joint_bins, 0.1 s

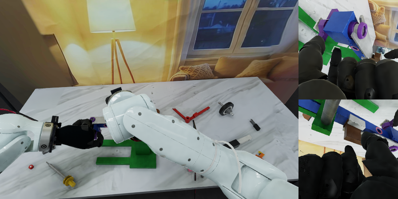R joints -46 -84 32 -106 -81 39 72, 445 99 279, 9 48 -87, -99 12 -4, 24, tips 15 -128 202, 26 -145 197, -1 -111 118, 8 -116 107, 22 -114 97. L joints 84 -27 -71 -107 131 -25 51, 420 195 202, 51 -7 -86, 7 -99 12, 22, tips -11 140 197, -2 159 188, -10 125 107, -2 127 93, 8 125 80. Camera 77 -4 704, 72 -1 -70, -4 -100 -2

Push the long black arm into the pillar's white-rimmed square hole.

130 132 127 118 121 127 138 120 125 132 130 126 123 131 128 128 128 128 128 128 128 128 128 137 133 122 119 120 124 121 69 128 128 128 128 128 128 128 128 128 128 128 128 128 128 128
